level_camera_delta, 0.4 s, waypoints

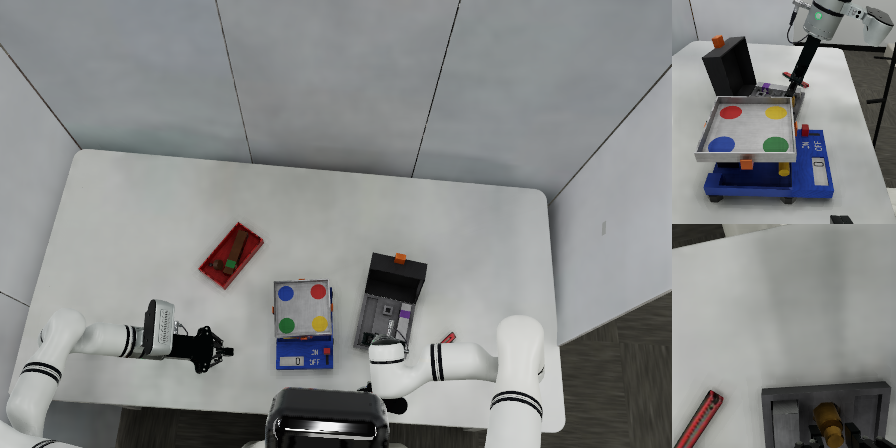R 106 1278 239, 6 95 31, -98 -1 22, 25. L -217 1202 198, 77 64 2, 2 0 -100, 2. Camera 1323, 0 93 37, 100 0 0

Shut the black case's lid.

R499485497499500500502 L500500500500500500499
